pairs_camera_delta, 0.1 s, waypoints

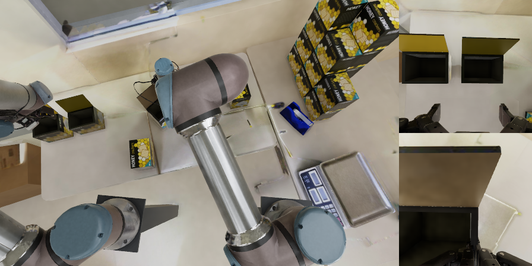R -140 -174 1175, 1 31 95, 72 -67 21, 5. L -685 -58 983, 10 24 96, 96 -26 -4, 88. Camera 1192, -3 -30 -95

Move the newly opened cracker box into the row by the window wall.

R: position x=-38 y=-10 z=+11 rotation rx=+0.1 ry=+5.7 rz=+18.2 grip=-5 | L: position x=+0 y=+0 z=+0 rotation rx=+0.0 ry=-0.2 rz=-0.3 grip=-1
